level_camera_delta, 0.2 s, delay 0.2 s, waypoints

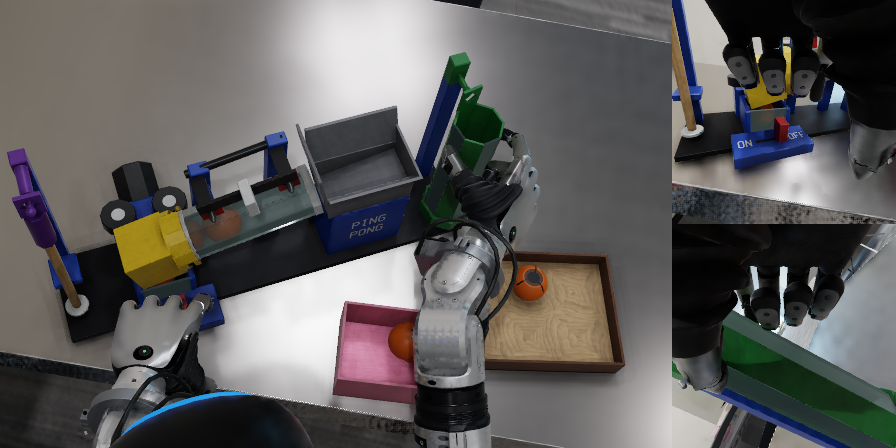R 205 708 457, -46 3 89, -89 -1 -46, 46, tips 8 -74 140, 8 -138 138, 15 -88 86, 26 -93 78, 38 -100 70. L -58 786 263, 41 91 11, -9 -7 99, 64, tips -2 65 132, -2 151 131, 11 95 81, 26 99 78, 41 103 69. Camera 865, 8 89 46, 100 -9 0

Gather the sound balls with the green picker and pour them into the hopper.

R499501503500500500454t500501500i500501500m500500500r500500500 L500501500501499499503t500500500i500500500
